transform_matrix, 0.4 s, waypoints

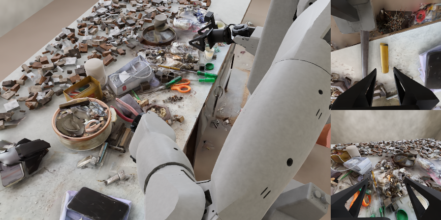R 452 -260 194, 93 -1 -36, -1 -100 1, 89. L 341 341 70, 0 0 -100, 14 99 0, 43. Camera 52 754 904, 32 -59 -74, -88 -48 0
right matrix: 0.365 -0.009 0.931 0.452 0.001 -1.000 -0.010 -0.260 0.931 0.005 -0.364 0.194; gripper: 0.089
left matrix: -0.991 0.136 0.000 0.341 0.136 0.991 0.003 0.341 0.001 0.003 -1.000 0.070; gripper: 0.043

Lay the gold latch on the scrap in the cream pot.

left matrix: -0.990 0.139 0.001 0.335 0.139 0.990 0.001 0.342 -0.001 0.001 -1.000 0.055; gripper: 0.044
